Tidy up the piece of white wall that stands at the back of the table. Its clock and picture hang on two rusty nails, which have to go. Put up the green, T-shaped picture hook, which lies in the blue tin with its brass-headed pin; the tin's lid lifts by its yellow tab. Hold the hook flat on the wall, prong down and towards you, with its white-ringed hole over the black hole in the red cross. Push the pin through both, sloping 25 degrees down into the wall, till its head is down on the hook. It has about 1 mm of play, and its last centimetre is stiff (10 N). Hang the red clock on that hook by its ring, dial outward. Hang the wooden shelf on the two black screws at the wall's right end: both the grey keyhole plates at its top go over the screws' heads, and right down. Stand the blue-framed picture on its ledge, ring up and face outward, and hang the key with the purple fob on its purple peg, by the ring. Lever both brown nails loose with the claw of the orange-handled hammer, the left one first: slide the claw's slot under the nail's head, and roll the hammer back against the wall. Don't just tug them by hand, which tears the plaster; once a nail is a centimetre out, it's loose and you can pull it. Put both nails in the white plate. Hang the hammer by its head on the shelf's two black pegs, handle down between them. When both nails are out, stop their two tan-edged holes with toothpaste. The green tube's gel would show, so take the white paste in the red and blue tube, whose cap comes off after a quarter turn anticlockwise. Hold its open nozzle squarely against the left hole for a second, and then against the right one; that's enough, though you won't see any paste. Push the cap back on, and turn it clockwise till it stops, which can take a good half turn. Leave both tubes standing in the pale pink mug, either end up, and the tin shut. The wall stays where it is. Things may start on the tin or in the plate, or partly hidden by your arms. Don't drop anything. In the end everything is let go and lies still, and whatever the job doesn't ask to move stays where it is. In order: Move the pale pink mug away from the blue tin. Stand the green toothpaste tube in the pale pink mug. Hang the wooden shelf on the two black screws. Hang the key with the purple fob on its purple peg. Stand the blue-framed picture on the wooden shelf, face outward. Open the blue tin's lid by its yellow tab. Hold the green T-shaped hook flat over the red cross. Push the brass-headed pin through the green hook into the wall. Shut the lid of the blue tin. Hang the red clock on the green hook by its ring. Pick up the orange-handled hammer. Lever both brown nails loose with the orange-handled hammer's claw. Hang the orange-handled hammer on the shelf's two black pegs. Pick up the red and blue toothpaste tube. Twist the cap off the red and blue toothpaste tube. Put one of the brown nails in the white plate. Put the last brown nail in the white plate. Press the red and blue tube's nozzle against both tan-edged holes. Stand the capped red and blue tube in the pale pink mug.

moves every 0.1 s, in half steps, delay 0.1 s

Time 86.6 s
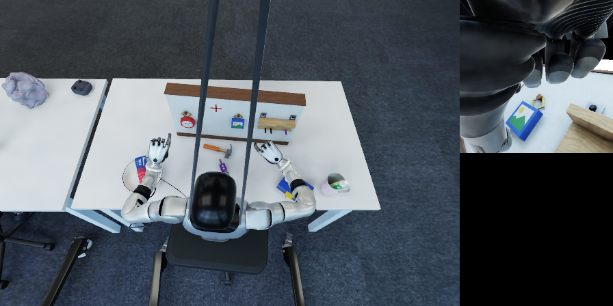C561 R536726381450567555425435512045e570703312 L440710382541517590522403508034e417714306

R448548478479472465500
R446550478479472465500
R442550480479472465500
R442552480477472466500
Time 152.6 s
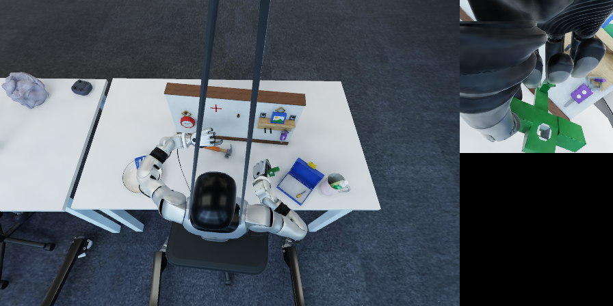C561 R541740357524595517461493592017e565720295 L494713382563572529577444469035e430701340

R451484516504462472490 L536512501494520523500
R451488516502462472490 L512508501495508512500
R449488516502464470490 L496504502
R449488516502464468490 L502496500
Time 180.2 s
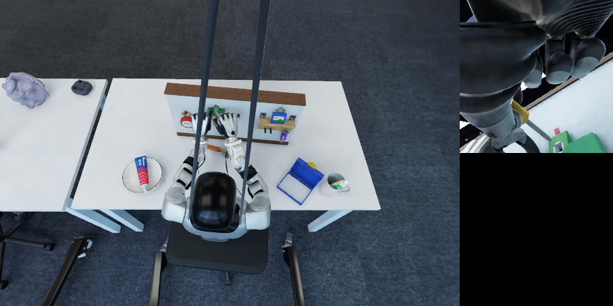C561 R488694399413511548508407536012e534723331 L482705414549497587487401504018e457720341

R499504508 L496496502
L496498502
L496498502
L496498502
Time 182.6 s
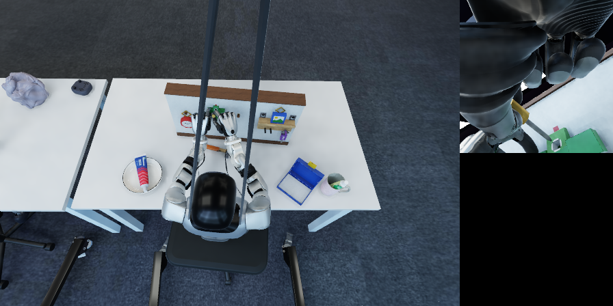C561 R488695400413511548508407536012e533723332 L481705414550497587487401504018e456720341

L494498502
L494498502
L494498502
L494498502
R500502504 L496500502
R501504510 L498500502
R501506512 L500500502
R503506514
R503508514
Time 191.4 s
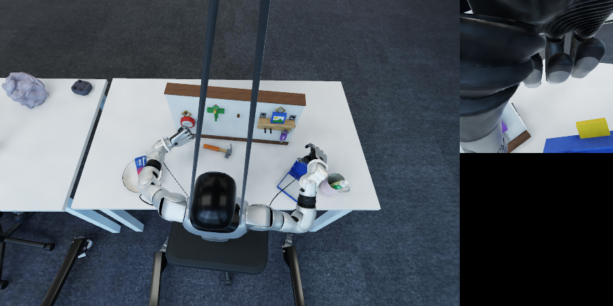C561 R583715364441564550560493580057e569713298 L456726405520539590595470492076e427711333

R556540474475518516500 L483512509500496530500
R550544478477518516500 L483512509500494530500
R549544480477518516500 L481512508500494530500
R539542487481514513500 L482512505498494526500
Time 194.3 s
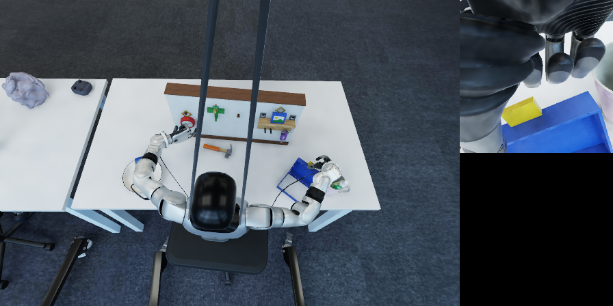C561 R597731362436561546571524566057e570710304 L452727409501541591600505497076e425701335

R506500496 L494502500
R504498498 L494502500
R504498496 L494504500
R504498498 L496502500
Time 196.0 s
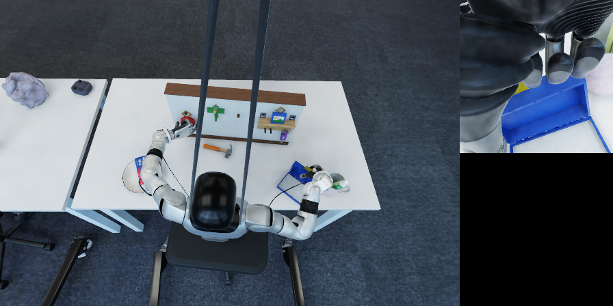C561 R585733349436563545571525566057e567715289 L454727416500541591600504499076e432703341

R446494444 L496502504
R450508444
R452518444
R456530447
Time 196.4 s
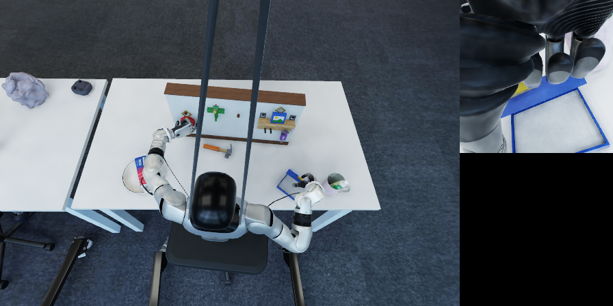C561 R576735339436562545571526566057e562719279 L453727416499541591600504499076e433703342

R460538451
R476526470
R480528475
R482534479
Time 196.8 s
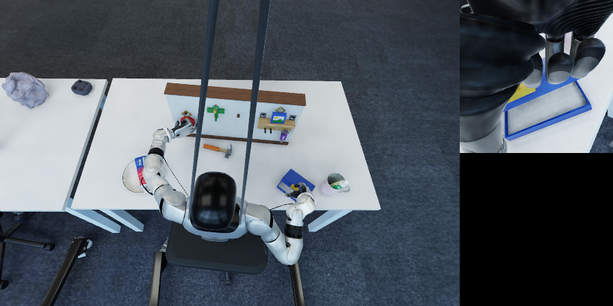C561 R571739334436561547571524566057e555722272 L453727416499541591600504499076e433703342

R482538477
R485534483
R489530485e467514486
R489530485e469512488
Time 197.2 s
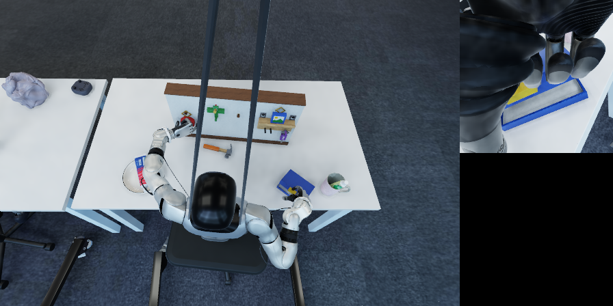C561 R568744331437561547571522566057e550725269 L453727416499541591600505499077e433703342

R493522486
R495520488
R495520488
R495524488
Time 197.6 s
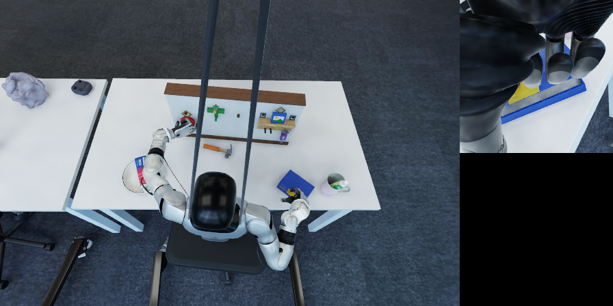C561 R567747330437561547571522567057e547726268 L453727416499541591600505499077e433703342

R495524488
R493526488
R495520488
R495514490
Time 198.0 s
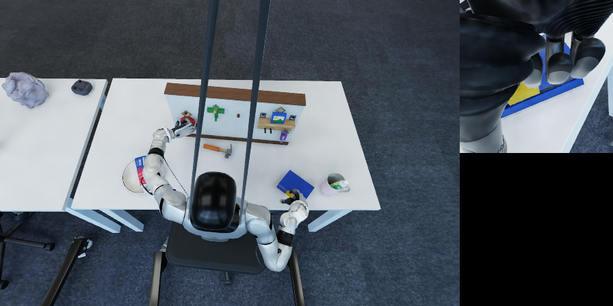C561 R567750330437562547571522567057e545726267 L453727416499541591600505499077e433703342

R495510490
R495508492
R497508492
R497508492
R497508492
R497506492
R497506492
R495506492
R495506492
R497506492
R497506492
R497506492
R495506492
R495506492
R498506494
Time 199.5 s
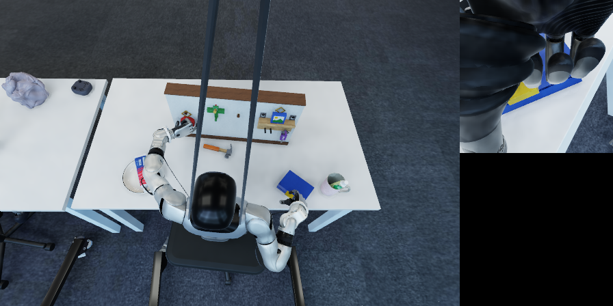C561 R567750329437562547571522567057e545726267 L453727416499541591600505499077e433703342

R498506494
R498506494
R498506494
R498506494
R498504494
R498504496
R498502498
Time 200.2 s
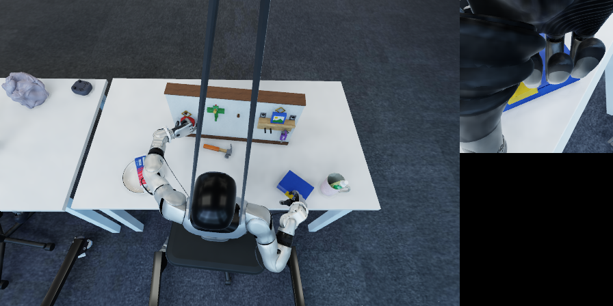C561 R567750329437562547571523566057e545726267 L453727416499541591600505499077e433703342

hold
hold
R498504498 L500500500500500500460
R498506498 L500500500500500500460
R498508498 L500500500500500498460
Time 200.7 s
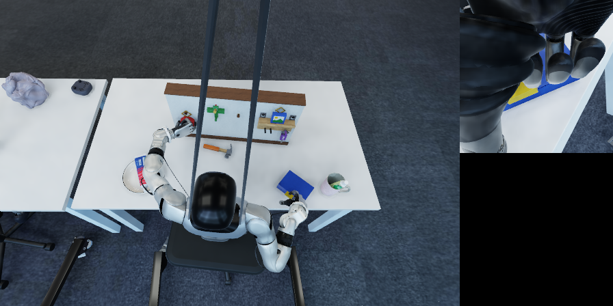C561 R566751329437562547571523566057e545726267 L453727416499541591600505499063e433703342

R498508498 L500500500500500498460
R498506498 L500500502500500500460
R498506498
R498506498
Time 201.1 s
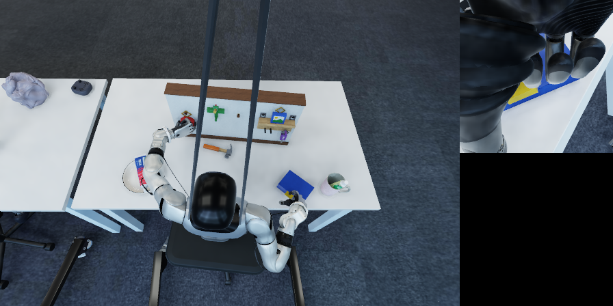C561 R567751329437562547571522567057e544726266 L453727416499541591600505499063e433703342

R498506496
R498506496
R498506498
R498506498
R498506496
R498506496
R498506496
R498506496
R498506496
R498506496
R498506496
R493490490 L500486498
R489474487 L498472498
R487468483 L498476498
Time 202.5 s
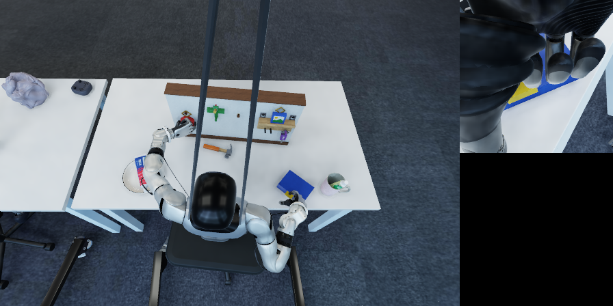C561 R566750328436562546571524566057e544726266 L453726416499541591600505499063e433703342

R489470489 L500488498
R491480491
R491482493 L498498498
R491484493 L496498498
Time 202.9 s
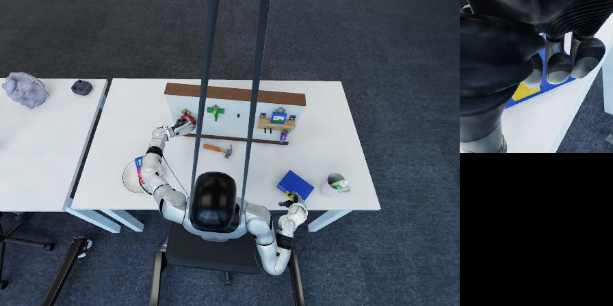C561 R564746326437562546571523566057e544724264 L453725416499541591600505498063e432701341

R491484491 L496498498
R491486493 L494498498
R496490494 L494498498
R498494498e492506503 L494498500
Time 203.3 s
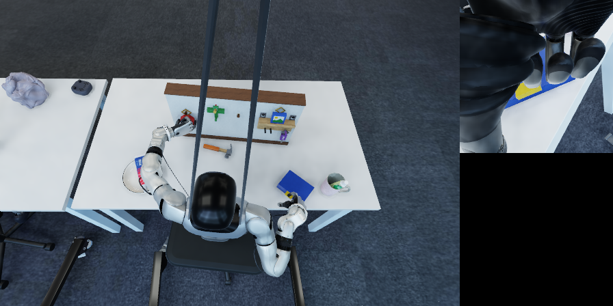C561 R563744325437562547571523566057e543724263 L453724416499541591600505498063e432701341

Re492508503 L494498500
L496498500
hold
hold
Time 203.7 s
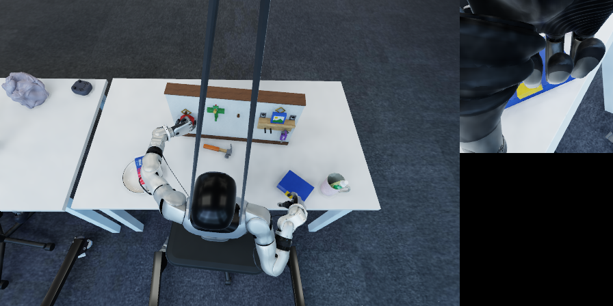C561 R563744325436561547571524566057e542725264 L453724416499541591600505499063e432701341

hold
hold
L496498498
hold
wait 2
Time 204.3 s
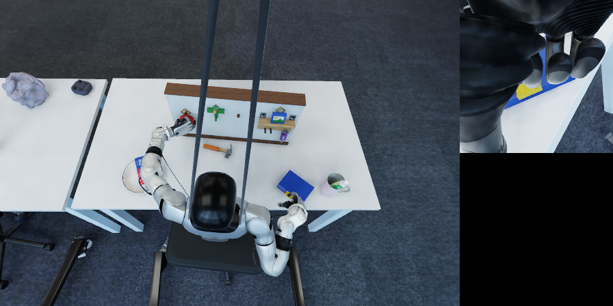C561 R563744325437562547571523566057e544725264 L453724416499541591600505499063e431701341

hold
R517484517502496504477 L500500496
R537468533505494510477 L500500494
R551458542503494516489 L499500492
R536474523501500514500 L500500494
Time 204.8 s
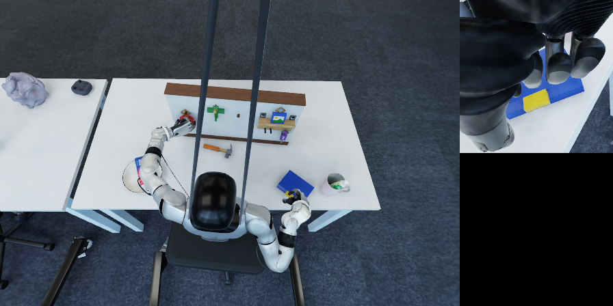C561 R568739330433559545568523570037e549724269 L453724415499541591600506498063e430701340

R529478532499498514500 L499500492
R522474548501492514500 L499500490
R527468564501488514500 L499498488
R511478565499484512500 L502498480
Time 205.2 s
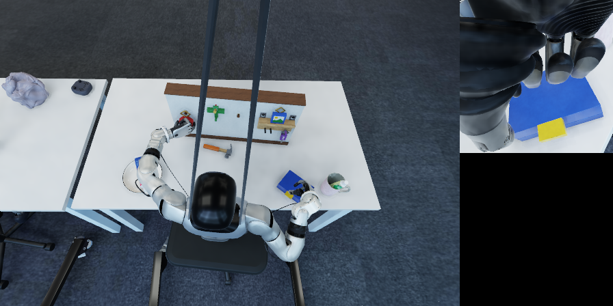C561 R572733338428555542563526574036e559722278 L452724413499541591600506498063e428700338

R497484570499482508500 L506500473
R486486573498478506500 L508500469
R473494570496478500500 L524500468e481484481
R461500567496476496500 L533502465e483484483
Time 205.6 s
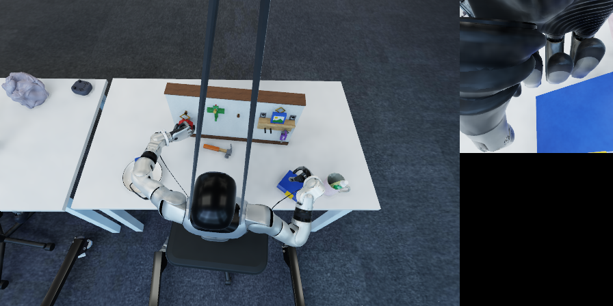C561 R570730351421552533552527581036e565719290 L453724409498541591600506499063e424699335

R453506566495476492500 L543508463500502496490
R450510560497478488500 L556508470
R446516556499480484500 L565508479
R442518553501480482500 L571508485502502498490
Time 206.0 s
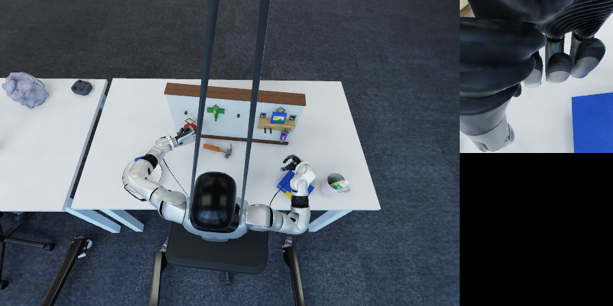C561 R561731362420557521540524588036e566718299 L461726403499542591600504499063e422698333

R461512535501488488500 L551504490
R458514533501488484500 L552500498
R451516538503488482500 L559500506
R435516547506482477500 L575504506502504500490
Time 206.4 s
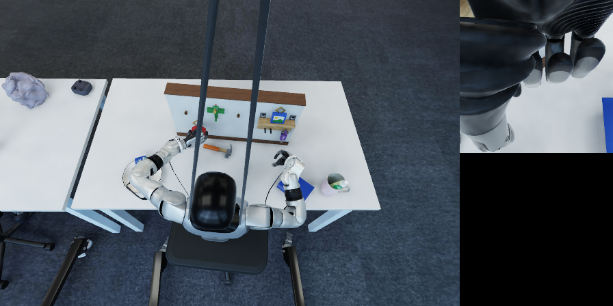C561 R552733369424564513534521592036e565719306 L471726403501541591600502498063e425699335

R458514531505488484500 L548504504
R458516531505490482500 L547502508
R451518536506490479500 L553502514e536498529
R437522543508488475500 L571504517e549500536
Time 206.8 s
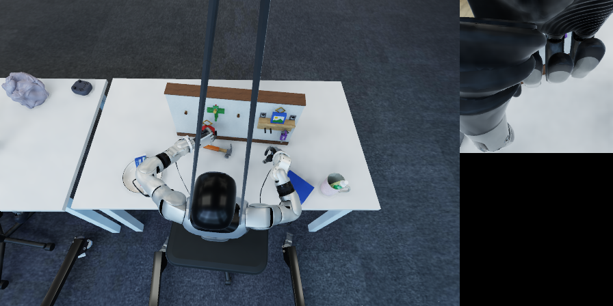C561 R542737374430571508527515595036e561720312 L481727404502541591600503496063e429700339

R462518529507492481500 L543504513502498500490
R462518529506494479500 L517506507
R454520534510492477500 L498498506
R441524539510490475500 L502496502
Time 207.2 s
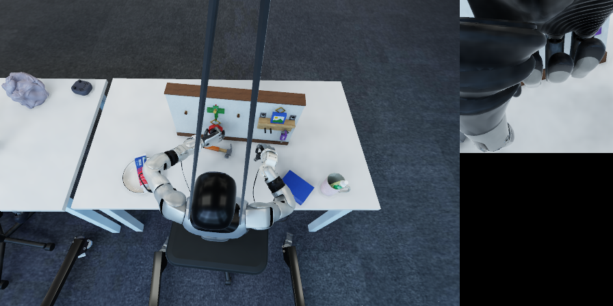C561 R532741379437578506521509597036e556721318 L486728405501541591600503497063e434700343

R462518529508494479500 L504496502
R472514526509496481500 L504498500
R476512524509498483500 L504498502
R472510524509498485500 L504496502e504490506
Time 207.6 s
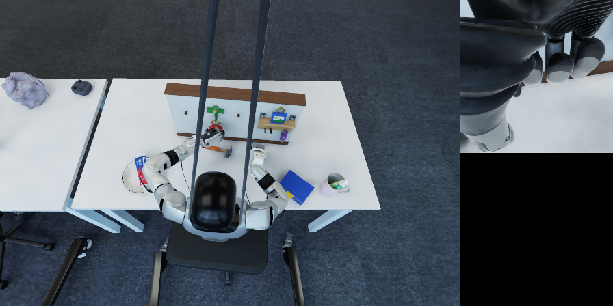C561 R525745382445583506517504598036e551723323 L486728405501541591600503497063e434700343

R478506522507498487500 L504496502e504488506
R483504519507498489500
R487500517507498491500
R489498517507500491500
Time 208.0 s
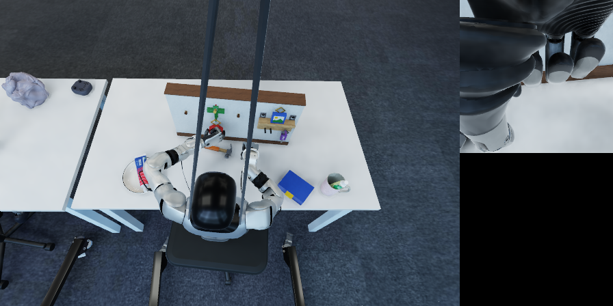C561 R521748384450586506515502599036e547724325 L487728405502541591600503497063e435699344

R489496517506500494500 L500496502
R489496517506500494500 L502496502
R489498517506498494500
R493494515508500493500
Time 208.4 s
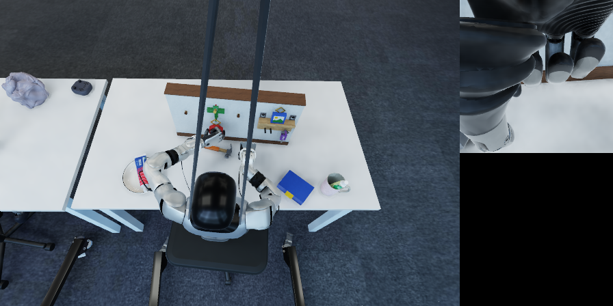C561 R518749385452587506514501599036e545724326 L487728405502541591600503497063e435699344

R499492512506500496500
R501488510506500498500
R501488510
R501488510
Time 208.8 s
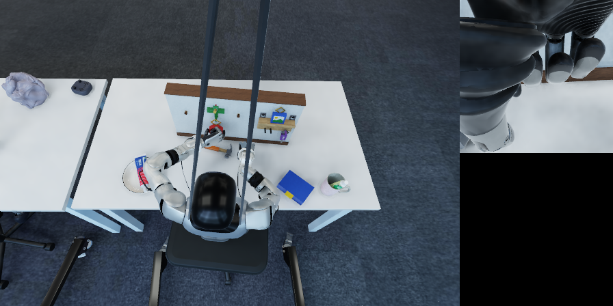C561 R518750385453588507514500599036e544724327 L487728405502541591600503497063e435699344

R501488510
R501488510
R501488510
R501488510
R501488510
R503492508
R500494504
R500496502
